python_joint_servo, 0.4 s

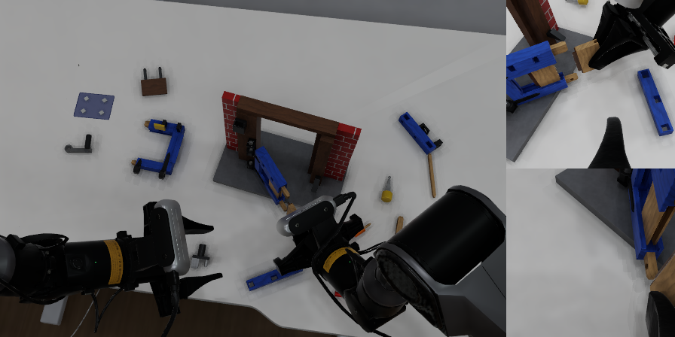R joints 46 127 -29 8 -55 0, 278 -52 48, 61 47 -64, 61 -79 0, 7. L joints -34 91 -11 38 -41 1, 183 70 156, 34 -73 -59, -94 -33 -13, 58. Camera 5 -17 886, 39 5 -92, 13 -99 0
right.servo_j([0.799, 2.217, -0.509, 0.140, -0.963, 0.006])
right.gripper.move(0.007)
left.servo_j([-0.588, 1.586, -0.189, 0.659, -0.720, 0.014])
left.gripper.move(0.058)

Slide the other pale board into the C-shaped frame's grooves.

right.servo_j([0.792, 2.222, -0.574, 0.153, -0.912, -0.010])
right.gripper.move(0.000)
